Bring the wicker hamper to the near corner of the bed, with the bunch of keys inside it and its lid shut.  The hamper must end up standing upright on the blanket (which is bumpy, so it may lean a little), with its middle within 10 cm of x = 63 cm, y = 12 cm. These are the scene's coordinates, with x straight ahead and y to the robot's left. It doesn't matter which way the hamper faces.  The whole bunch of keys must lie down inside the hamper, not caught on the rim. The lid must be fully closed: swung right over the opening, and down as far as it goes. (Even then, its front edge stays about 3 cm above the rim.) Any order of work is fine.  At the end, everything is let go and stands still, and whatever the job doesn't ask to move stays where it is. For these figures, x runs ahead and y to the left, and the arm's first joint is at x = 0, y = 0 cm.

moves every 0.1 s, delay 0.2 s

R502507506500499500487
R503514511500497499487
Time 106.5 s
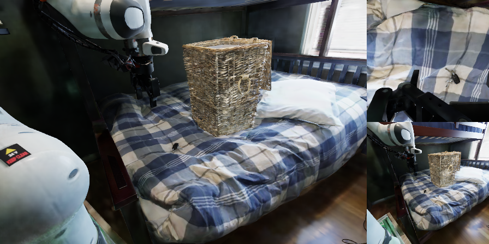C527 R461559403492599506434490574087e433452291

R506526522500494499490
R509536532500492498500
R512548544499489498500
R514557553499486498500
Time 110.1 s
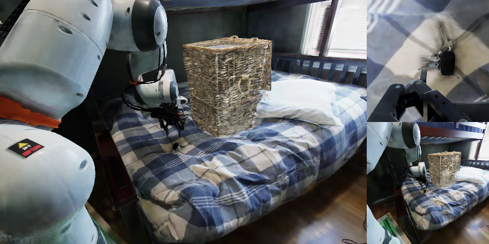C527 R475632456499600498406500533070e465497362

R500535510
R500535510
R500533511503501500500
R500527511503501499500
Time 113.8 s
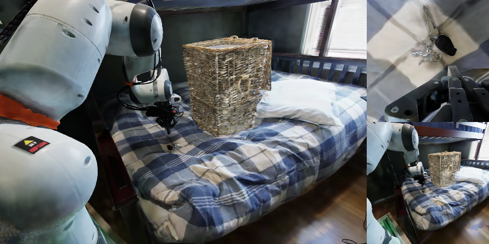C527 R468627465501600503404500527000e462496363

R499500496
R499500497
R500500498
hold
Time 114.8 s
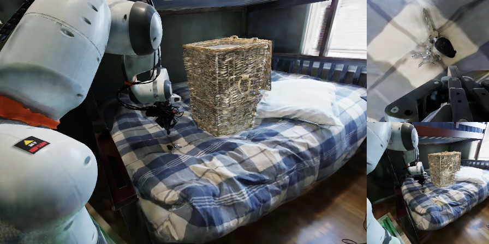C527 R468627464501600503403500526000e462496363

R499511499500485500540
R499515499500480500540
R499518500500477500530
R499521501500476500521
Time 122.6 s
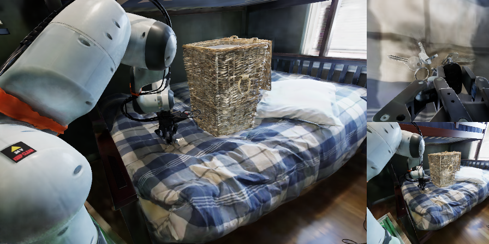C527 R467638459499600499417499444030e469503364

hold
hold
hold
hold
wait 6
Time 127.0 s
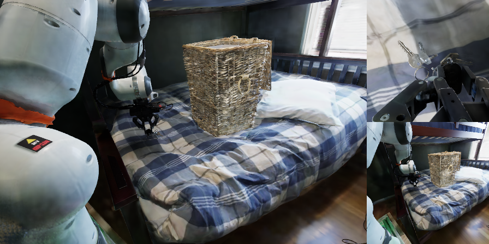C527 R439620457499600501401499484030e455487360

R481516489499512499490
R487517491500509499490
R492518494500507500490
R494518495500506500490
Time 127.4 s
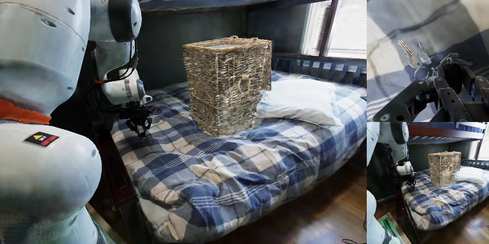C527 R432623455500600501400500495030e451488361

R495516496499505500490
R495515497499505500490
R495513498499504500490
R495513499500504500490
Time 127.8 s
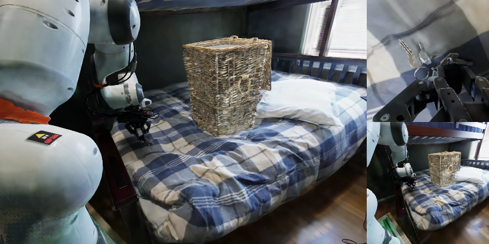C527 R432627454499600500400499498030e450489362

R495514500500504500490
R495513500500503500490
R496511500
R497508500
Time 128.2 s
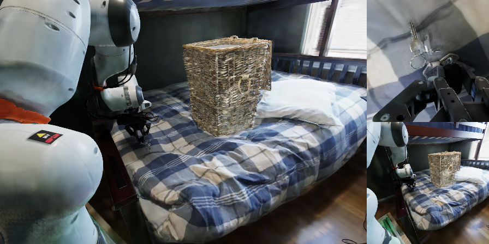C527 R431629453499600501400499500030e449490362

R498506501
R498505501
R498504501
R498504501
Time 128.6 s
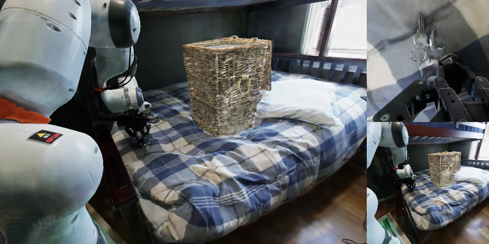C527 R431630453499600501400499500030e449491363

R498504501
R498504502
R499502502
R500501501
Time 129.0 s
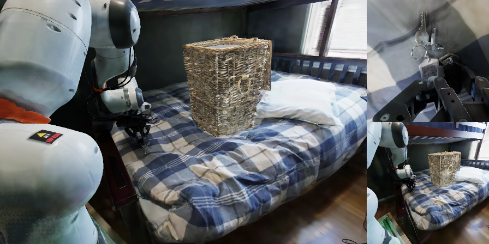C527 R430631453499600500400499502030e449491363

R501501501
hold
hold
hold
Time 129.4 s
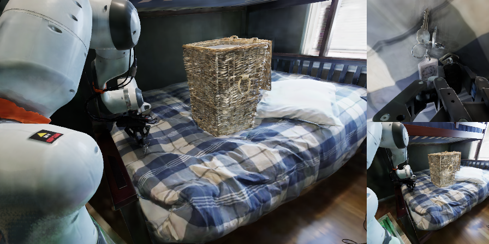C527 R430631454499600501400499502030e449492363

hold
hold
R500499499499500500537
R500498499499500500537
R500498499499500500537
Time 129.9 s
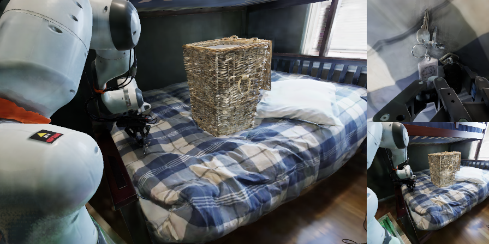C527 R430631454500600501400499502030e449492364

R500498498499500500527
R500497498499500500518
R500497497499500500508
R502488496500502500500
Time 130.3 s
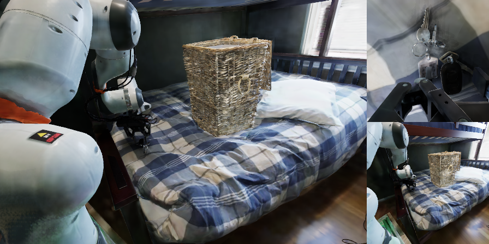C527 R430631454500600501400500502067e449492364

R505479494501503499500
R509461491503506499500
R513446486504507498500
R523429482505511497513
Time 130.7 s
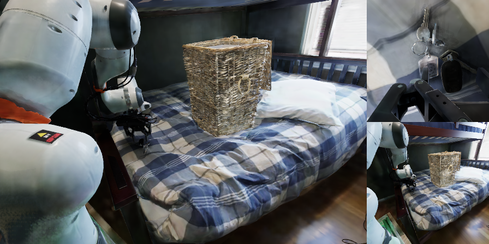C527 R431627455500600503400500505067e449488361

R530417479506513496513
R539411479507516496510
R545410479508517496500
R551414483509518496500
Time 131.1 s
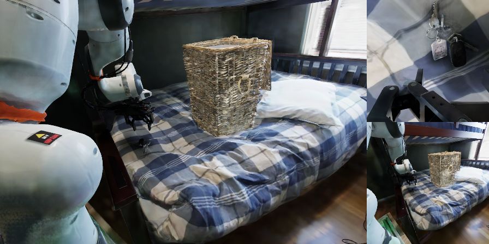C527 R440605456505599510402503518080e449477351

R555418486509519496500
R556422489509519497500
R555425492509519497500
R554426494509519497500
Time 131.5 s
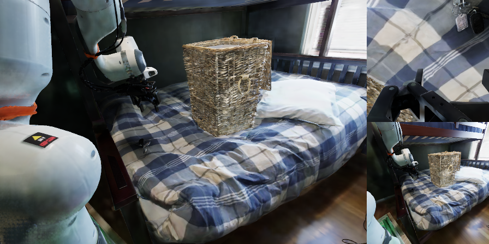C527 R457581458513597520407506535080e449466339

R553426496509519497500
R553425499509519497500
R554425502509519497500
R555425505510518497500
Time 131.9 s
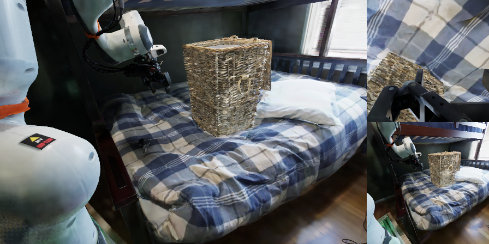C527 R474559459521594526415504553080e449461330

R556426506510518496500
R556426507510518496500
R556427507509518496500
R560430509509518496500
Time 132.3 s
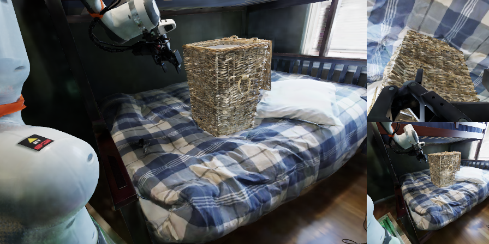C527 R491536462530590532427501568080e449459326

R564434510509518496500
R572446512509517496500
R579458515509516496500
R583475518507514497500
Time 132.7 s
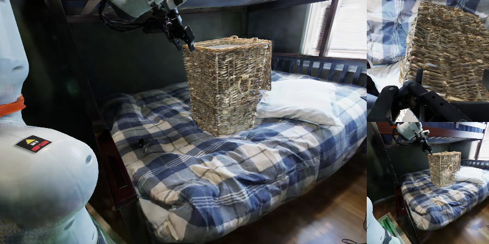C527 R508518463539585534439497579080e451459326

R585486520506513497500
R576494520505511498500
R566497519505509498500
R550497517504506498500
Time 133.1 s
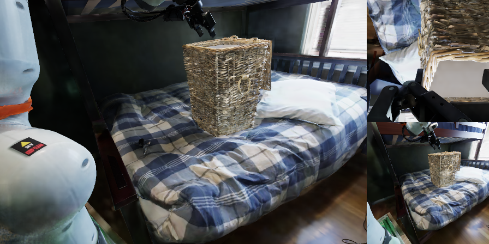C527 R535511466548581533452492587080e458464333

R537496515503504499500
R521496513502502499500
R510496510
R503497507
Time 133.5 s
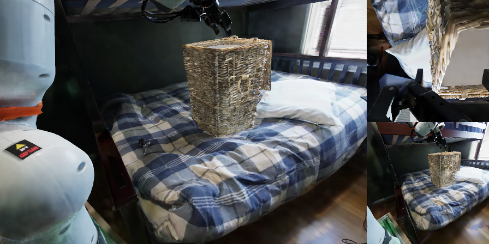C527 R546510469551579533456491589080e462469339

R500498504
R499498503
R499499502
R498500502
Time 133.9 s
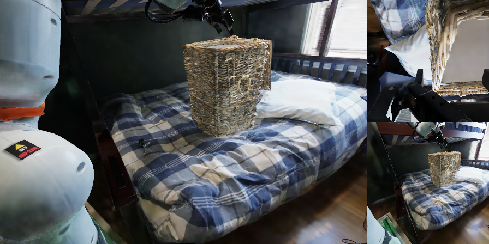C527 R547510470551579533456491589080e463470340

R498501502
R498502501
hold
hold
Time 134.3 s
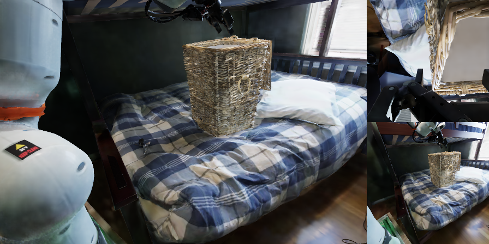C527 R547510471551579533456490590080e463470340

hold
hold
R506513503500499500487
R512526506500499501487
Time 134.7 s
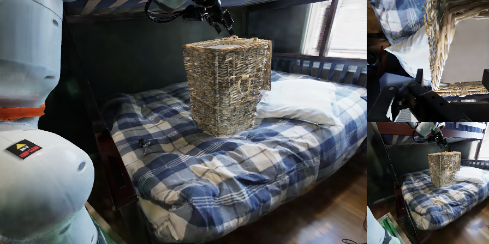C527 R547510471551579533457490590080e463471341

R516536509500500501490
R520542514501499500496
R523543517
R522537517
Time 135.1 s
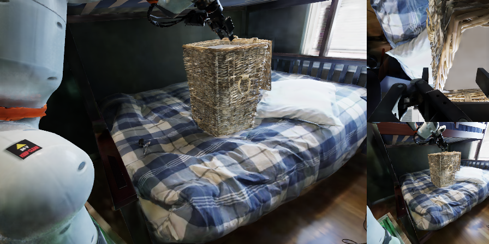C527 R549519472550581531457492590066e465473343

R522533516
R522530516503500499500
R518524514503500499500
R516519513503500500500
